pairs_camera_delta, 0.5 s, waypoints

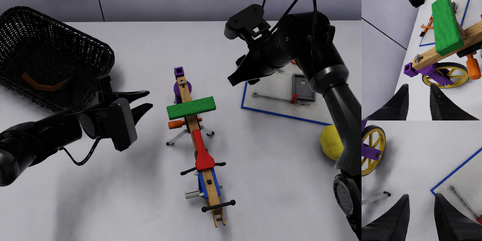R 129 -98 878, -27 16 95, 79 -53 31, 23. L -73 -38 855, 74 -37 56, 19 91 36, 20. Camera 931, 0 -40 -92

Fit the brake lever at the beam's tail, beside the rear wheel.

R: position x=+145 y=-43 z=+128 rotation rx=+14.0 ry=-19.3 rz=-11.2 grip=-1 | L: position x=-40 y=-10 z=-16 rotation rx=+26.5 ry=-26.6 rz=+3.5 grip=-1
